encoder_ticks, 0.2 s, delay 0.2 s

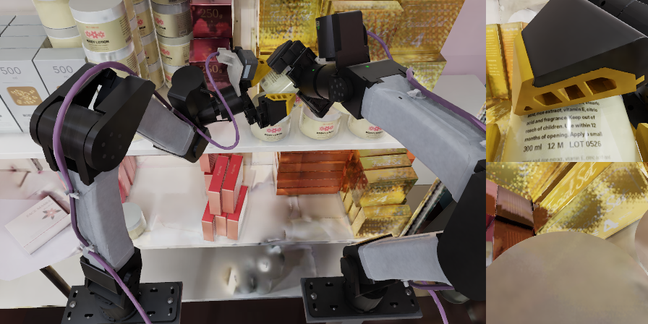R joints 16 64 55 -23 -3 53, 341 -113 153, 81 28 -52, -21 -69 -69, 90. L joints -28 101 43 74 45 -10, 331 -84 155, 28 -94 19, -96 -29 -3, 92. Camera -245 8 567, 67 -2 -75, -4 -100 0
2225,2773,2673,1787,2017,2647,90,1734,3198,2532,2895,2557,1938,92

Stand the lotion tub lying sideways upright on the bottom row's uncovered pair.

2226,2763,2671,1811,2020,2645,74,1733,3208,2529,2873,2550,1943,93
